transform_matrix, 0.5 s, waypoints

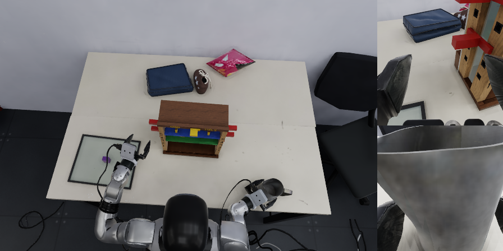R 180 -334 45, 51 -85 -14, -86 -51 -1, 83. L 342 195 161, 94 -30 -13, -31 -95 0, 71. Camera -18 10 1096, 42 -1 -91, 3 -100 2
right matrix: 0.069 -0.859 0.507 0.180 -0.126 -0.512 -0.850 -0.334 0.990 -0.006 -0.144 0.045; gripper: 0.083
left matrix: 0.128 -0.306 0.943 0.342 -0.040 -0.952 -0.304 0.195 0.991 0.001 -0.134 0.161; gripper: 0.071

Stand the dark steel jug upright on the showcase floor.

right matrix: 0.062 -0.861 0.505 0.180 -0.118 -0.509 -0.853 -0.339 0.991 -0.007 -0.133 0.045; gripper: 0.033
left matrix: 0.129 -0.303 0.944 0.341 -0.039 -0.953 -0.301 0.195 0.991 0.002 -0.134 0.161
